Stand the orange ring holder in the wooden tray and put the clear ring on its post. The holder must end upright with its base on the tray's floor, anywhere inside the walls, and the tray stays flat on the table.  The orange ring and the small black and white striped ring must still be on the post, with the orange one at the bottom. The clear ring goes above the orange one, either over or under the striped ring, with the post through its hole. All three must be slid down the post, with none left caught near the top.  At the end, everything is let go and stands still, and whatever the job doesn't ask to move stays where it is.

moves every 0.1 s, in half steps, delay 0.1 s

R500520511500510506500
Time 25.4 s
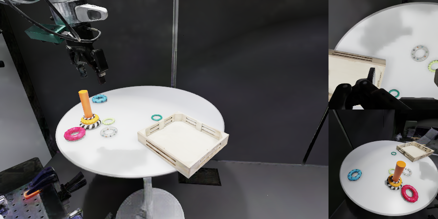C529 R444553387507599511418500557088e367459288

R501540522500520513500
R502572541497540527500
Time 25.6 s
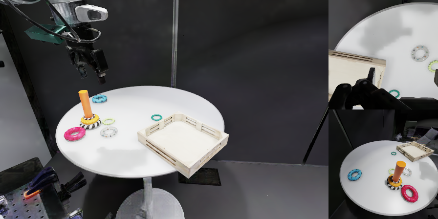C529 R444553387506599510418499558088e368459289

R504596559497558537500
R507606570495570545500
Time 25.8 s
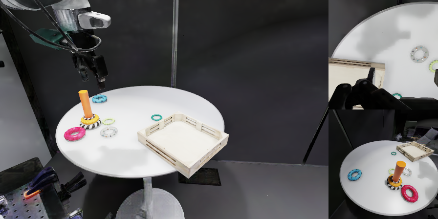C529 R442560390499600510427493568088e372457294

R513610577493576549500
R515606576493578550500
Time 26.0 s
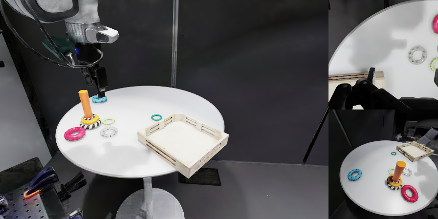C529 R441568394489599509441486580088e379456302

R518600574494580551500
R517596572494582551500
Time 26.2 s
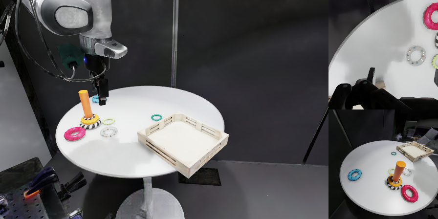C529 R441574398481598510455482587088e384455309

R514592569493582550500
R512590568493580549500
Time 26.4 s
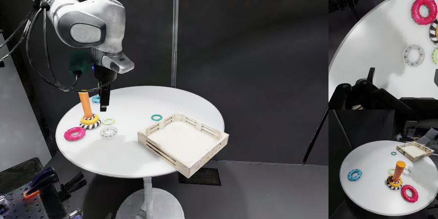C529 R441581402471595514475479595088e391456317

R509590569493580549500
R507592570493580549500
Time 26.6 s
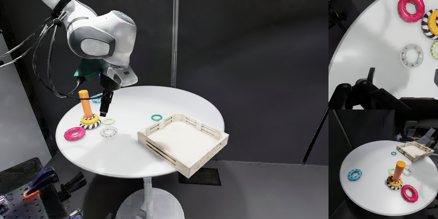C529 R441589407461590520502479598088e399459325

R505594570493580550500
R502600571493580550500
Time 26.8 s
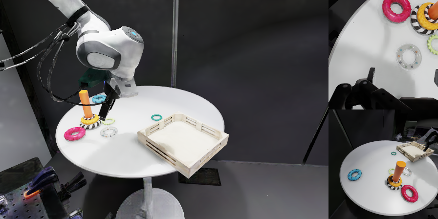C529 R440594411456586525518481596088e403461330

R499606574493580550500
R492610576494576547500
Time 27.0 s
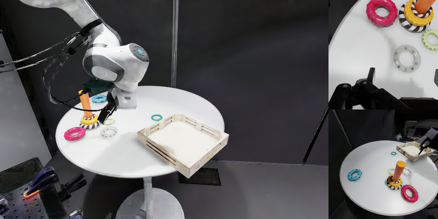C529 R439602415451581533539486591088e408465336

R485610577493568542500
R481596570496546530500
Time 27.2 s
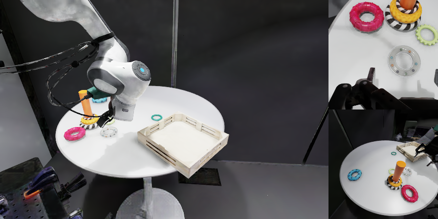C529 R438610420449575542556492582088e413469341

R482580562496528518500
R494548547499516508500
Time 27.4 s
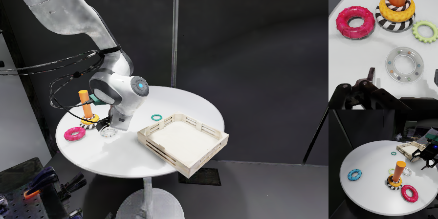C529 R435617424448572546565498576088e417474346

R503522533501510504500
R509504522501508503500
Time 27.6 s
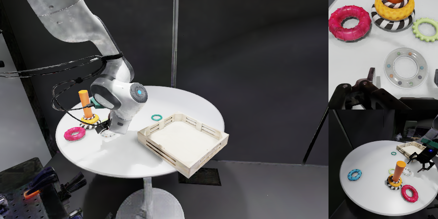C529 R434622426448571547567500574088e420477349

R512494515502508501500
R510494512502506501500
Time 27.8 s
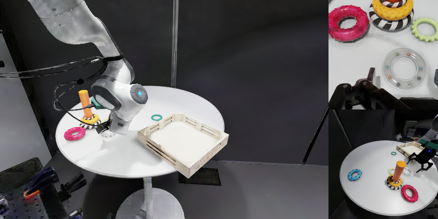C529 R434622427448571547567500574088e420478350

R507494509500506500500
R506496508
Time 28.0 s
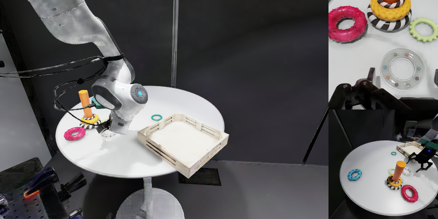C529 R435622428448571548568500573088e420478350

R502496505
hold
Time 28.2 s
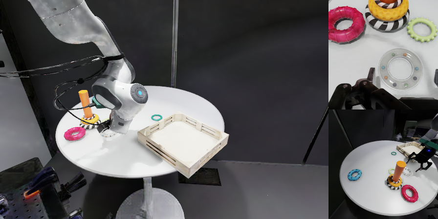C529 R435622428449571548569500573088e420478350

hold
hold
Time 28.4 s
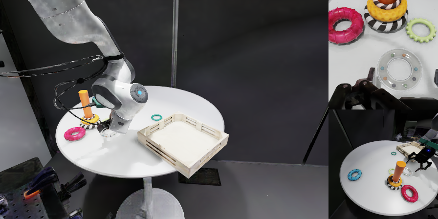C529 R435622429449571549569500572088e420478350

hold
R494514506
R489528513
R489528513
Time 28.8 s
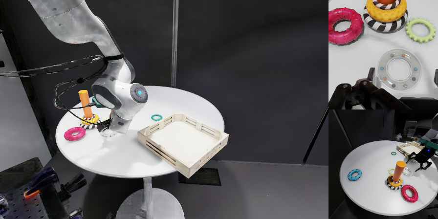C529 R435622429449571549570500572088e420478350

R486536516
R486538516
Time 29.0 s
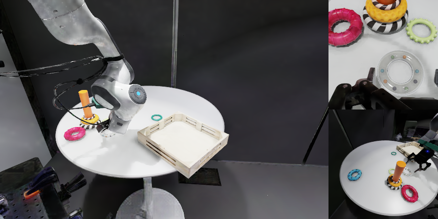C529 R434623430449571549570501572088e421479351

R486536516
R489530513
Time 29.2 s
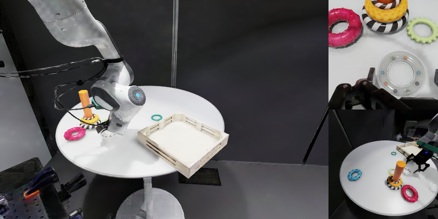C529 R433625431449571549570501571088e421480352

R492528512
R492526512
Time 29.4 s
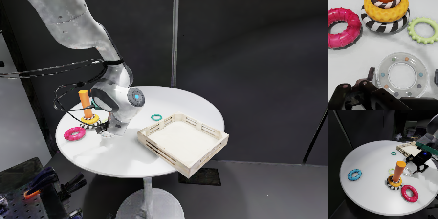C529 R432627432449571549571502571088e422481353

R492528512503496497500
R490528511503496497500
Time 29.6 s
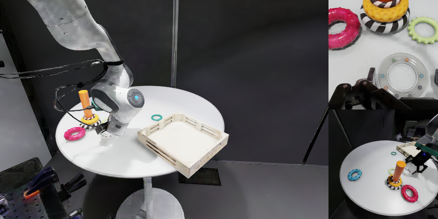C529 R431628432449571549571502571088e422482353

R488530509503494497500
R491526507503494497500
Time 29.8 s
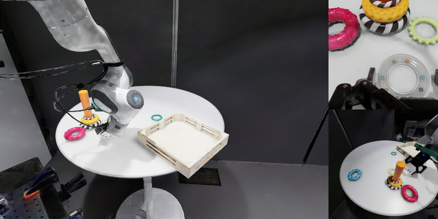C529 R431629433449571549571502570088e422483354

R494522506503494497500
R498518506503494497500
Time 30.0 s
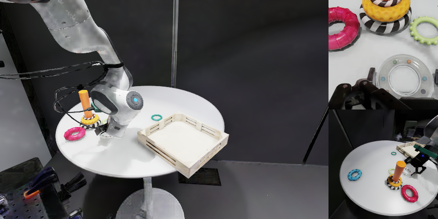C529 R430630433449570549571503571088e423483354

R499514504504494495500
R499512502502494494500
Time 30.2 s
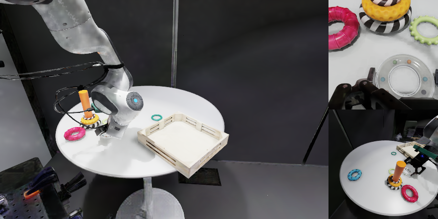C529 R430630433449570549571503571088e423484355

R497512501501496496500
R497510501501496496500
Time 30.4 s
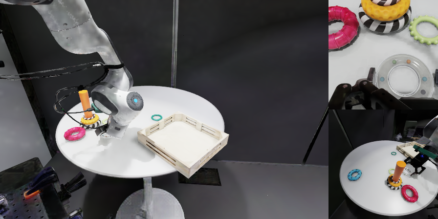C529 R430631434449570549571502571088e423484355

R497510501
R500508500
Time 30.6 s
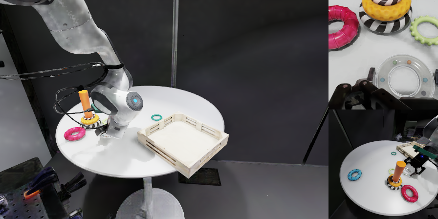C529 R429631434449571549570502571088e423484355

R503506499
R505502498
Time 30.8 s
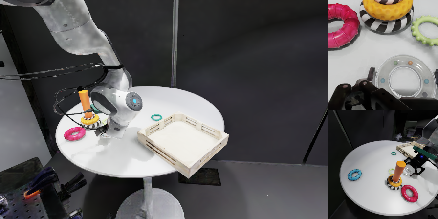C529 R429632434449571549569501572088e423485356

R504500499
hold
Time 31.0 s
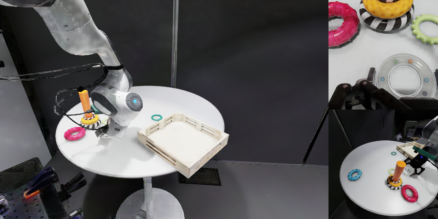C529 R430632434449571549569501572088e423485356

hold
hold
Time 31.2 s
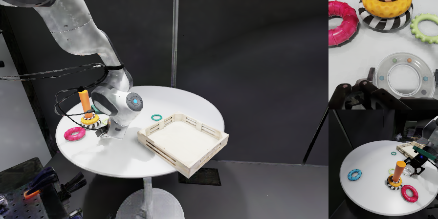C529 R430632434449571549569500572088e423485356

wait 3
R498496499502500501460
R498496499502500501460
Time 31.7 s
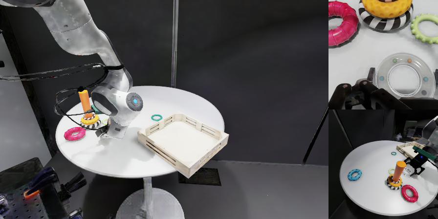C529 R430632434449571549569500572087e423485356

R498474499500500500460
R496454499500498500460
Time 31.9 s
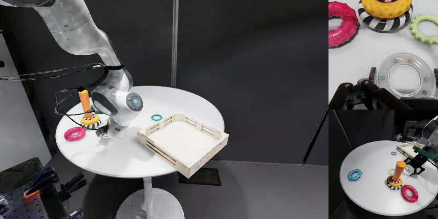C529 R430632434449571549570500572085e423485356

R494410500500498500460
R490368499499498502460
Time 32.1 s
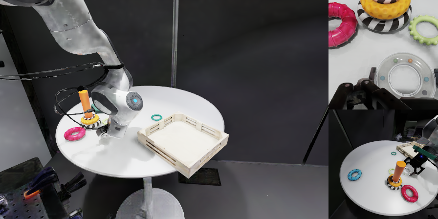C529 R430630435450571549570499572085e422484355

R479330494
R470306489
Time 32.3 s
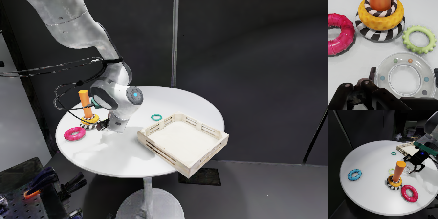C529 R431623437450570551570498572085e419480353

R459298490493500502490
R451300489494500500490
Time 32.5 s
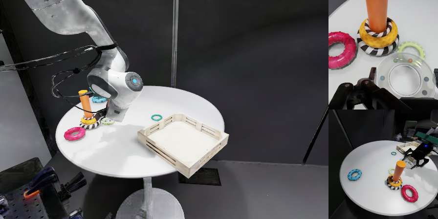C529 R430610439449569551570498572085e414473348

R432316495492500499490
R418332503491498501490
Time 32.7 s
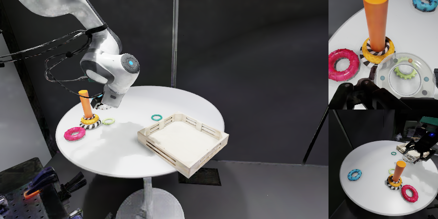C529 R427595441449569552570497572085e408467341

R396376518491498501490
R382416532491498501490
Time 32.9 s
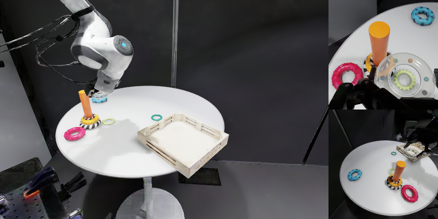C529 R422582444449569552570497572085e401463335

R383468535492500499490
R394506536490502499490
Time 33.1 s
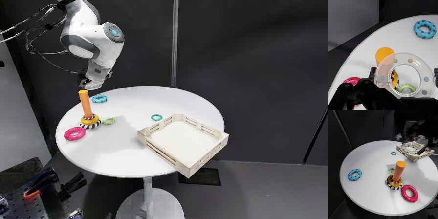C529 R413575448448568551568498573085e397461332

R427532527492504497490
R453546519494504498490
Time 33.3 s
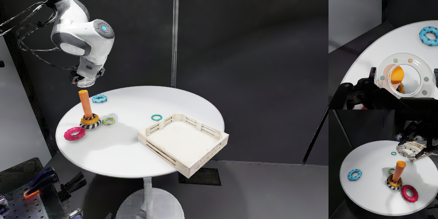C529 R404575451447569549568499574085e395460333

R482540508496506501490
R501528504496506501490
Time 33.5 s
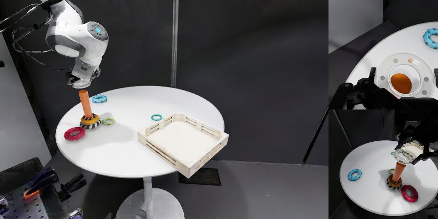C529 R400578452448570549568500573085e394461334

R508514503
R508504503
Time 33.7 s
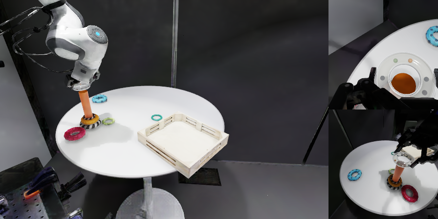C529 R399580452448570548569501573085e395462336

R507500505
R507500505
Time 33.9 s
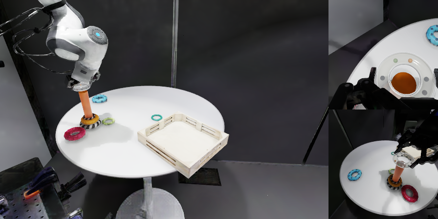C529 R399580452448570548569501573085e395462336

R505498504
R503498503
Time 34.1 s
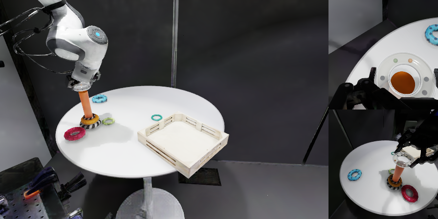C529 R400581453448571549569501572085e395462336

hold
hold
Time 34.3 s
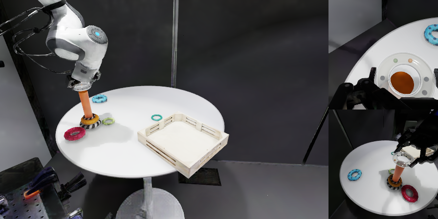C529 R400580453449571549569500572085e395462336

hold
hold
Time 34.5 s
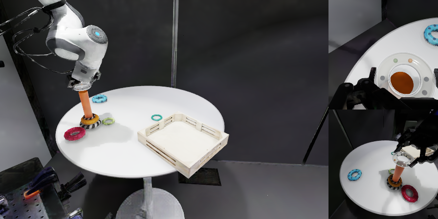C529 R400580453449571549569500572085e395462336

hold
hold
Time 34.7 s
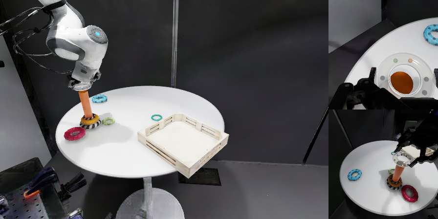C529 R400580453449571549569500572085e395462336

R498508499
R499516497
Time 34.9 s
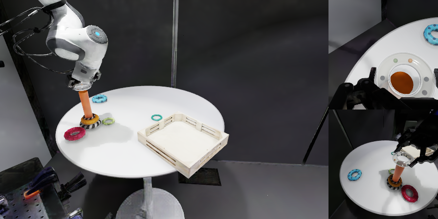C529 R400580453449571549570500572085e395462336

R499522497
R499526497
